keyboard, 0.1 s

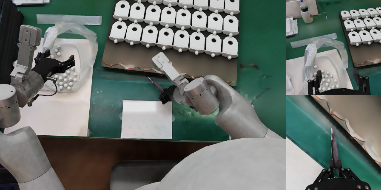R 77 874 292, -30 89 35, 76 0 65, 9. L -251 713 351, 22 59 78, 97 -3 -25, 71. Camera 905, 0 95 31, 100 0 0

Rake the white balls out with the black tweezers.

R> a3 w1 x9
